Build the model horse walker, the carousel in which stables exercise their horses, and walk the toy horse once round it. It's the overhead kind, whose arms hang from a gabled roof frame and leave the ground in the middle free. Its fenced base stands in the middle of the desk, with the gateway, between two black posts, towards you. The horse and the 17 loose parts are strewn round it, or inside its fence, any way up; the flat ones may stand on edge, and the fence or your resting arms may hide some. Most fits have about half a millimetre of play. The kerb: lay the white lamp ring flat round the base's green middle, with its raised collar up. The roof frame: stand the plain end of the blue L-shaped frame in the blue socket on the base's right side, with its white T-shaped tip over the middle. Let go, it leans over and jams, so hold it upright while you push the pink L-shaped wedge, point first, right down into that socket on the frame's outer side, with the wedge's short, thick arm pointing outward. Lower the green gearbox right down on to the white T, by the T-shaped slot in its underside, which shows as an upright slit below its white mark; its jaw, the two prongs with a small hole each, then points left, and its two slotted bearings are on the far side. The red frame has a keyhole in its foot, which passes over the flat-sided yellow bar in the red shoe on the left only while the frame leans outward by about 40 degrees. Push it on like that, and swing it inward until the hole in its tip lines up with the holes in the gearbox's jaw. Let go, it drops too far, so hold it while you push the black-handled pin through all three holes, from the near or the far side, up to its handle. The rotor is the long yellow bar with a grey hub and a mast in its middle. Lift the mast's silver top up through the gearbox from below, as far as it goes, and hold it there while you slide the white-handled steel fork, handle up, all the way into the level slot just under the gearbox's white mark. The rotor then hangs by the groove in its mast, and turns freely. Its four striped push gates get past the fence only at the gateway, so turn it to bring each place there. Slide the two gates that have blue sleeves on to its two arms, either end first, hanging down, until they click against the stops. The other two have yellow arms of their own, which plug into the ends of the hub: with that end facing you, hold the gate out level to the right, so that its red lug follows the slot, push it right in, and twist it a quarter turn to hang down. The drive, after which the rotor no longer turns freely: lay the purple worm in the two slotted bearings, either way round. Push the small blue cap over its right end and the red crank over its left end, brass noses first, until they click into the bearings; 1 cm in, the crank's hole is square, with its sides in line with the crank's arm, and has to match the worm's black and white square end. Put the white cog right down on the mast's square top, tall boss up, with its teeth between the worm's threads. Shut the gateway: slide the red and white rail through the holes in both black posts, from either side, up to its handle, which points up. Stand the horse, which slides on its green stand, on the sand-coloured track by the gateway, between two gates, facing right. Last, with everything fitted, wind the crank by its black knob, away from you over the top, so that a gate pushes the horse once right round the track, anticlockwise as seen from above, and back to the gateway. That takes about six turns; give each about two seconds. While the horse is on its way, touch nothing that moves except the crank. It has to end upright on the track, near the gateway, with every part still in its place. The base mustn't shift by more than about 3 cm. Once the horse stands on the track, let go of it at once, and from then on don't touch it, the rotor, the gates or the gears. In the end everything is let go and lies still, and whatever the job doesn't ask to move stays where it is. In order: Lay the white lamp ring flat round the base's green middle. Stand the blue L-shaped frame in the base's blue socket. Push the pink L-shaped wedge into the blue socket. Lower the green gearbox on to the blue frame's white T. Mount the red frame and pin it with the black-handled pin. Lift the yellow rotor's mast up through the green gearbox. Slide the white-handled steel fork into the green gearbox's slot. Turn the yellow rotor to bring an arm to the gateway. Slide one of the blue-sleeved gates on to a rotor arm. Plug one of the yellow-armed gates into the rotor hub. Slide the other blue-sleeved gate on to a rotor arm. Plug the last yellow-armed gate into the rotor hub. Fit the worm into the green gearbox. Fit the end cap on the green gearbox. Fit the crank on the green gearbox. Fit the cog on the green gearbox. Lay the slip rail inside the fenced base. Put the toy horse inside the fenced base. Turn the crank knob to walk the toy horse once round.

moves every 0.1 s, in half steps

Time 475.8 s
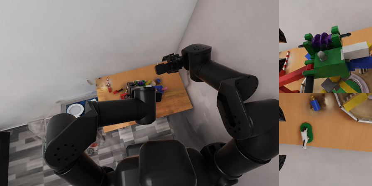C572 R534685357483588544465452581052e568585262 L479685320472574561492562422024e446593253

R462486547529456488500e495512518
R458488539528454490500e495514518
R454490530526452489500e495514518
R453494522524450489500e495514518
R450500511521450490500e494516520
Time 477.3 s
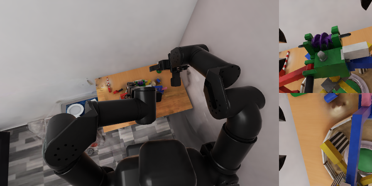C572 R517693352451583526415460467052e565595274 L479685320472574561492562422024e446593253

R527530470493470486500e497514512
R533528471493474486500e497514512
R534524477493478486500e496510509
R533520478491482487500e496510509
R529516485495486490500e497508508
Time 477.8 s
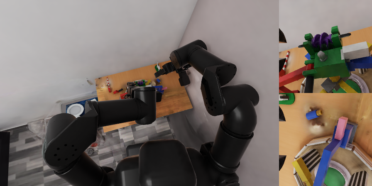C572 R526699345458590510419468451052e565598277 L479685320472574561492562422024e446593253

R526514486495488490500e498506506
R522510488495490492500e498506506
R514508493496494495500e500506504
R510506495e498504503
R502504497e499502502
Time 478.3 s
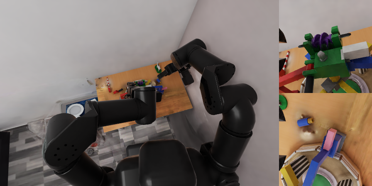C572 R530700344463593506420471447052e565600278 L479685320472574561492562422024e446593253

hold
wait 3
R498510496498494496500e496508507
R488526492497486486500e490526520
R478542493495478478500e484546532
R472550499497474472500e479566544
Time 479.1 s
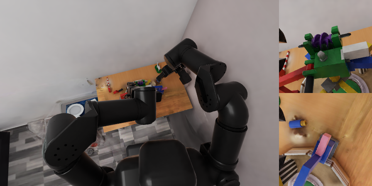C572 R530707342476597500424481438052e562606282 L479685320472574561492562422024e446593253

R477550514500476471500e478580545
R480540523502484475500e478584541
R494534527504492479500e481578533
R502526523503498485500e488562523
R503516514501502491500e493540515
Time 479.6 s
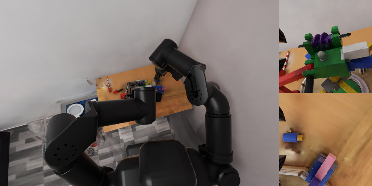C572 R530715348498600501428499430052e558623290 L479685320472574561492562422024e446593253

R500508504e498516506
R496502500
hold
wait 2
R498528503502502501500e501516506
R495580504502506501500e499548513
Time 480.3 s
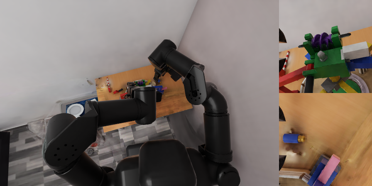C572 R529720349499600502427500432052e557627291 L479685320472574561492562422024e446593253

R499596497497506501500e496560514
R503556495e495538508
R500514500
hold
hold
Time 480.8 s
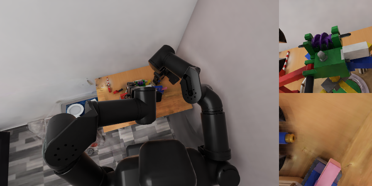C572 R529730349499600501426500433052e557633293 L479685320472574561492562422024e446593253

hold
R500500500500500500460
R500500500500500500460
R500500500500500500460
R500500500500500500475
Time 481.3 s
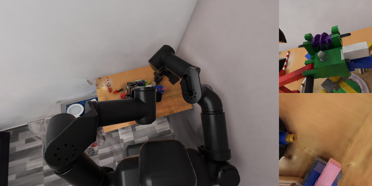C572 R529730349499600501426500433018e557633293 L479685320472574561492562422024e446593253

R500500500500500500483
R500500500500500500483
R500500500500500500483
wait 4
R496492502e501492498
R488470504504498505490e504470493
R479440503507498512490e514436485
R482410505509498515490e519408474
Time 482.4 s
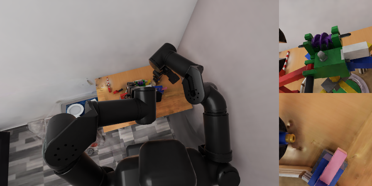C572 R525722349492600503427496432018e559625290 L479685320472574561492562422024e446593253

R487394501510500518490e522394462
R499384494511504519490e525386450
R507380490512510522490e530386436
R515382488511516524490e529394429
R521390490511518524490e527408425
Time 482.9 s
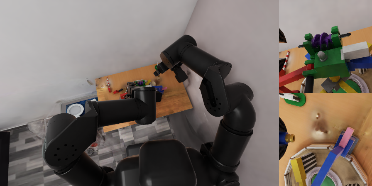C572 R522693346471595513423485438018e565599277 L479685320472574561492562422024e446593253

R523404491512518522490e527426429
R520426491510514518490e522446440
R516456494505510510490e514468464
R508482498e504488486
R503496499
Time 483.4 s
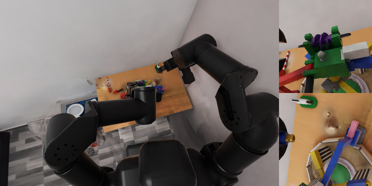C572 R525680345462590522420480444018e569588266 L479685320472574561492562422024e446593253

hold
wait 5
R498498503e502500501
R487496509502502504490e500500500
R470494517506504509490e499500502
R459492523510508511490e499502502
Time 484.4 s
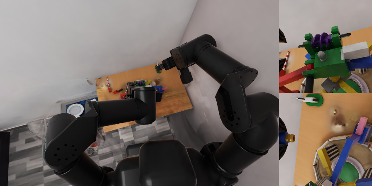C572 R522679347460588525419479445018e569588266 L479685320472574561492562422024e446593253

R449486531510512514490e496502502
R443480537511518516490e495502504
R440476545514522519490e495502504
R441472547513526520490e495502504
R449470550510532521490e494504506
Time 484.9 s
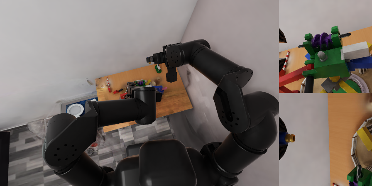C572 R508672359453577544414471458018e568588267 L479685320472574561492562422024e446593253

R459468552508538522490e494504506
R470472550504544519490e494504506
R485478545498550518490e492506505
R498488537493552519490e492504505
R515498529489554517490e492504505
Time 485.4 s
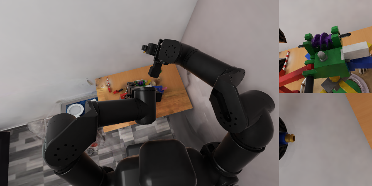C572 R503665372465568564410455498018e566589268 L479685320472574561492562422024e446593253

R527514513481558514490e492504505
R532526495474558514490e492506505
R536538478469556511490e494506506
R539548458465556511490e494506506
R532554440460552510490e492504505
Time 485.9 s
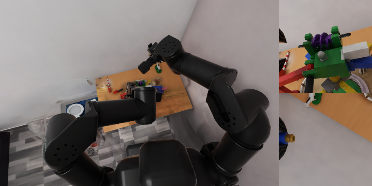C572 R515673368494584554435455561018e564590269 L479685320472574561492562422024e446593253

R527556425457548508490e492504505
R521552416456544505490e494504506
R512548408456540505490e495504504
R503540407458534506490e495504504
R500532412462528504490e496502502
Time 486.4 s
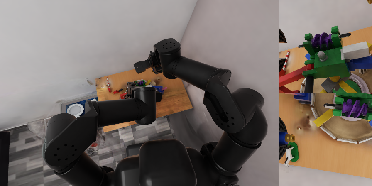C572 R519684347503598521465482592018e563591269 L479685320472574561492562422024e446593253

R496524421467524503490e496502502
R493518434473518504490e496502502
R494512451479512503490e499502502
R497506472488508500490e499502502
R497502491e499502502
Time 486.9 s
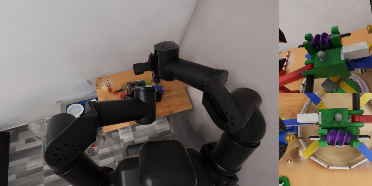C572 R519688332503600498481502598018e562591270 L479685320472574561492562422024e446593253

R497500498
hold
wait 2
R494502498e499502502
R487502499e494502501
R485500497e491502499
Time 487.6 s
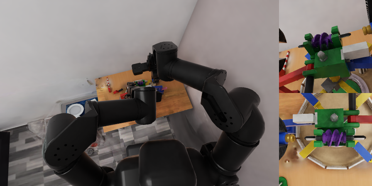C572 R517688332503600498481503598018e561592270 L479685320472574561492562422024e446593253

R491500499e494500498
hold
hold
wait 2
R494500498e502502504
R486500496501498498490e502506508
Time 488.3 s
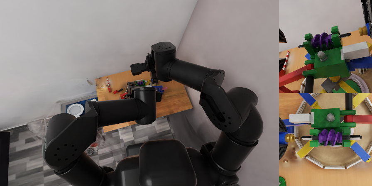C572 R516688331503600498481502598018e561592270 L479685320472574561492562422024e446593253

R483498496e502508508
R488498497e500504504
hold
hold
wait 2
R496500500e501502503
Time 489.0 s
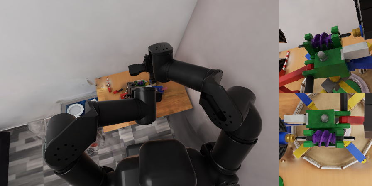C572 R514688331503600498480502598018e561593271 L479685320472574561492562422024e446593253

R489500498e500506507
R485500497e500508507
R491500499e500504504
hold
hold
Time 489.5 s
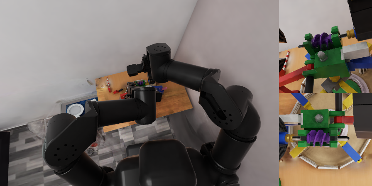C572 R512688330503600498480502598018e561594272 L479685320472574561492562422024e446593253

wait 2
R493500500e498504503
R479500496e496510509
R472500492e495512511
R483500494e497506505
R494500498
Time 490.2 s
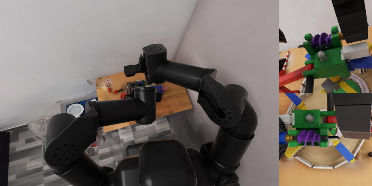C572 R508688330503600498480502598018e560596274 L479685320472574561492562422024e446593253

hold
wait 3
R496500500e499502502
R492500497500498500490e498504503
R492500497e498504503
R494500498e499502502
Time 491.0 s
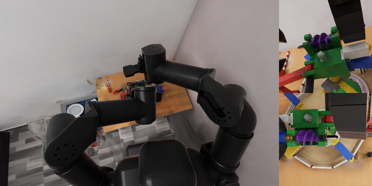C572 R507688330504600499480502598018e560596274 L479685320472574561492562422024e446593253

R496500500
R497500498
hold
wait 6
R498500499e500502500
R494502498500496500490e499502502
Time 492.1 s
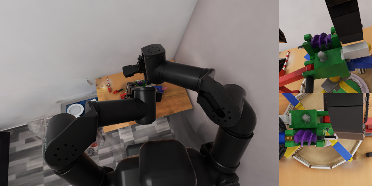C572 R507688329503600499479502598018e560596274 L479685320472574561492562422024e446593253

R491502499e501504503
R496500500e501502503
hold
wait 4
R498500499499500502514
R498500499499500502507
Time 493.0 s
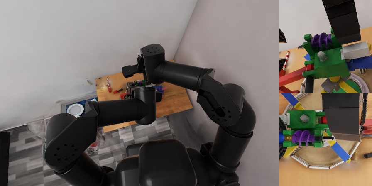C572 R506688329503600498478502597021e560597275 L479685320472574561492562422024e446593253

R498500499500500500505
hold
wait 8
R509496501497504498500e501502503
R530486505490518493500e501506506
R552474508482534491500e501512513
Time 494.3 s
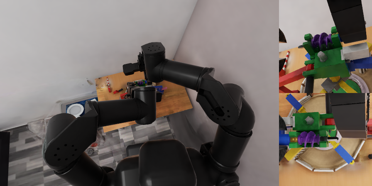C572 R510686329506599492486509599024e559598275 L479685320472574561492562422024e446593253

R561468506478542490500e502516516
R550468504478542493500e502516516
R529478502486528496500e501512510
R512492503496512500500e501506506
R505502503
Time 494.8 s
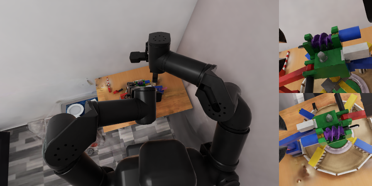C572 R517680329506597478510522597024e560600278 L479685320472574561492562422024e445593253

R505502503
R506502502
R505502503
R503502502
R503500502
R504502500
R504502500
R504502500
R503500502
R503500502
R503500502
R503500502
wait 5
L497504501501508503500
L493506503501516503500
L488512500498524506500
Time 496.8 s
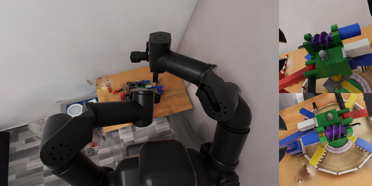C572 R518680329506597478511522597024e560600278 L478685321476573564484562423024e442594253

L487516499497530508500e451502483
L486520496497534508500e448498474
L479518499499534509500
L478520498499534509500
L476520496498534511500
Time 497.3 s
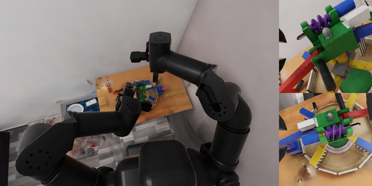C572 R518680329506597478511522597024e560600278 L475689323492572569456560433024e429594246

L476518496498534511500
L475518498499534509500
L472518499499532509500
L472520499496532509500
L473518502496532509512
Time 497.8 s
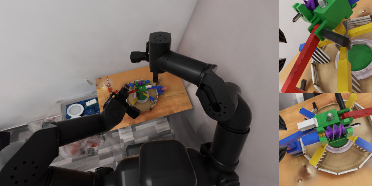C572 R518680329506597478511522597024e560600278 L472693323508572569433555451024e421592237

L472514506499532509512
L474514507501532510509
L475514505499532509500
L475514505499532509500e470516490
L476514508500532507500e466524494
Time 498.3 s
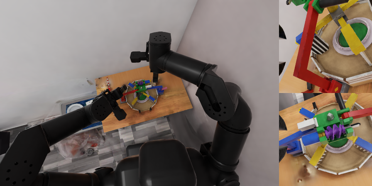C572 R518680329506597478511522597024e560600278 L468697324525574563414547479035e417593232

L477518506500532507500
L478516508499534509500
L480516506499534509500
L478514508499532509500e474530511
L478518505499532509500e468536513
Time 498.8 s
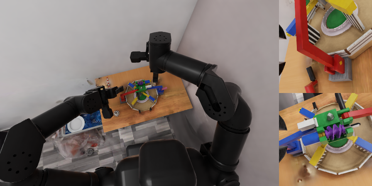C572 R518680329506597478511522597024e560600278 L463701325537577552408539508035e413598235

L482514510500534507500
L484514506499534509500
L483514508501534510500e495522523
L482516505499534509500e489528524
L484514506498534506500
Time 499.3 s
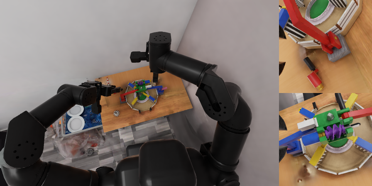C572 R518680329506597478511522597024e560600278 L459704325545580539412532535035e411602240

L486514507500534507500
L484516506501534510500
L483518504499534509500
L483516504499534509500e504522527
L482516505499534509500e501524524
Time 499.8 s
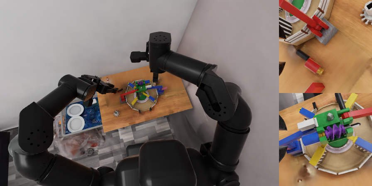C572 R518680329506597478511522597024e560600278 L455708326549584523426526562035e414606247

L488514507500530507500
L492512505501520506500
L493508503500520504500
L491510503500522504500
L490510505501520506500
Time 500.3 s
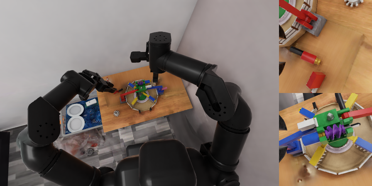C572 R518680329506597478511522597024e560600278 L453711327548587512441522578035e416609251

L493508500500512504500
L494506501498512503500
L492508502500516504500e498514511
L491510503500516504500e496516509
L494506501499514502500
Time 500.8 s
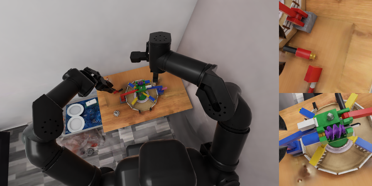C572 R518680329506597478511522597024e560600278 L451713327545589504453520586035e417611254

L496506502501510503500
L496506502501510503500
L496506500499512502500
L494506501499510502500
L493506500501510503500
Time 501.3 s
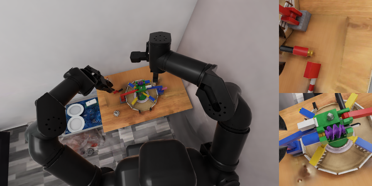C572 R518680329506597478511522597024e560600278 L450714328544590500461519590035e418613256

L493506500501512503500
L494506501500510504500
L494506501499506502500
L496506500499508502500
L493506500501510503500
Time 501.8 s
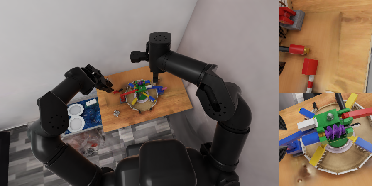C572 R518680329506597478511522597024e560600278 L448715328541591496469518593035e419614258

L494506501501512503500
L494506501499510502500
L496506500
hold
hold
